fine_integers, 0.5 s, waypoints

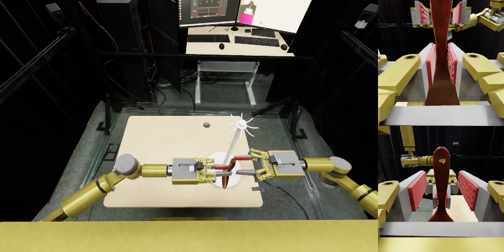R 303 -175 348, 0 100 0, 100 0 0, 44. L 303 -141 303, 0 -100 0, -100 0 1, 15. Base. Camera 62 1 880, 61 0 -79, -1 -100 0
30349,-17482,34828,-12134,-12132,-12130,4365,30311,-14061,30251,12131,-12055,12017,1483,0,0,0

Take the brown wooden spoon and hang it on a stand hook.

30194,-15753,34905,-12121,-12136,-12133,4410,30314,-14058,30236,12138,-12064,12010,0,-2,0,4
